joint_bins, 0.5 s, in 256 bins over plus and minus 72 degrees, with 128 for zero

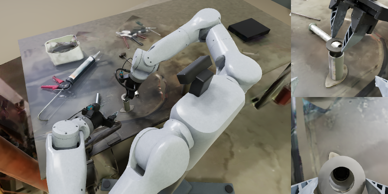R joints 8 -54 -14 -117 138 41 -50, 371 21 118, 27 26 -93, 70 -72 0, 45. L joints 126 -15 -115 -123 -51 18 -47, 329 151 167, 30 -81 -50, -94 -34 0, 75. Camera -96 340 840, 44 -42 -80, -69 -72 0

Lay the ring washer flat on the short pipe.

127 128 127 128 124 127 130 101 128 128 128 128 128 128 128 230
